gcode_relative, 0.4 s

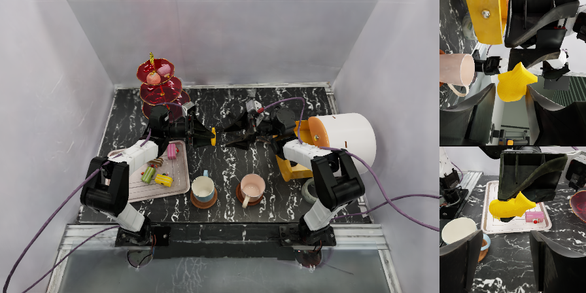R 295 -16 238, -9 99 6, 100 9 -3, 58. L 293 43 235, 8 -99 -9, 4 -8 100, 35. Camera -168 -4 953, 51 2 -86, 0 -100 -2

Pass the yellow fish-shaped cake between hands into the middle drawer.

T1 G91 G1 X0.0 Y0.0 Z0.0 A0.0 B0.0 C0.0 S57.5
T2 G91 G1 X0.0 Y0.1 Z-0.2 A0.0 B0.0 C0.0 S0.0
